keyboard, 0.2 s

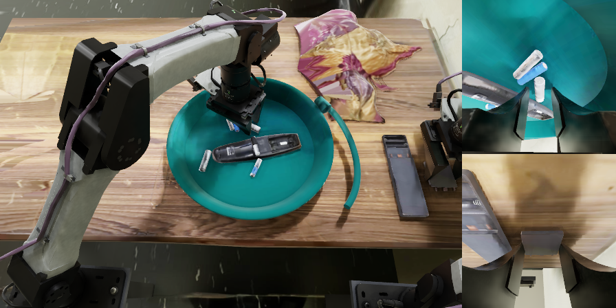R 435 584 232, 0 100 -6, 100 0 -2, 52. L 28 575 355, 0 100 -1, 52 1 86, 34. Camera 599, -2 90 44, 100 2 0

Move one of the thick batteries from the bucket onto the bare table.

R> x36 L> x5
